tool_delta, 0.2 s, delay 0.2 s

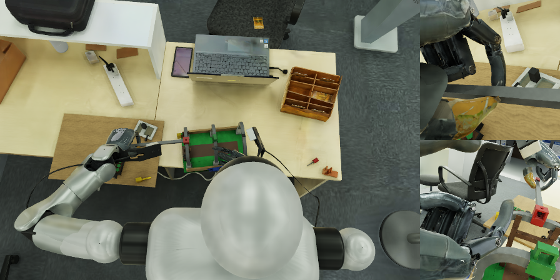R 28 1093 335, -90 -41 14, -27 78 57, 55, tips 24 100 131, 18 160 138, 2 107 74, -19 110 78, -39 109 74. L -263 1158 381, 19 98 -2, 12 -5 -99, 10, tips 56 -118 110, 55 -136 126, 28 -105 67, 7 -114 72, -12 -119 68. Camera 1323, 0 94 33, 100 0 0

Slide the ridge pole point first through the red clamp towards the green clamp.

R500500500500500500505t500500500i500499500 L509501502500500500490t500500500
